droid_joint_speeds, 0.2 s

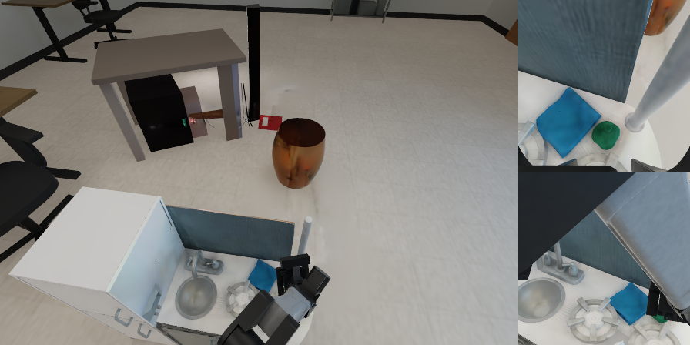R joints -37 115 57 -1 -38 -43, 370 -181 112, 70 24 -68, 30 -95 -2, 61. Camera 38 -109 1031, 68 8 -73, 12 -99 0

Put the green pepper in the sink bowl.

[0.05, 0.36, 0.13, 0.22, -0.01, -0.01, 0.17]
